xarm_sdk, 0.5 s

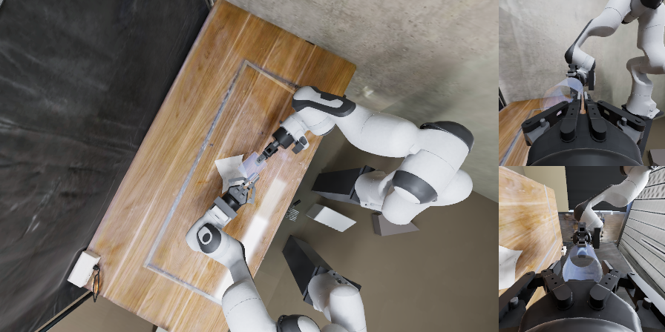R 509 -111 282, 34 94 0, 1 0 100, 85. L 496 -57 284, -31 -95 0, -95 31 0, 5. Camera 502 -31 1392, 3 -5 -100, -90 -43 0
right.set_servo_cartesian([509.4, -110.5, 282.2, 90.0, -0.3, 159.9])
right.set_gripper_position(849)
left.set_servo_cartesian([496.2, -56.8, 283.5, -53.9, -89.8, 126.0])
left.set_gripper_position(54)

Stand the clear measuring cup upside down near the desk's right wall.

right.set_servo_cartesian([514.0, -105.6, 281.0, 90.0, -0.2, 160.0])
left.set_servo_cartesian([496.4, -56.7, 284.4, -89.8, -89.7, 161.9])
left.set_gripper_position(3)
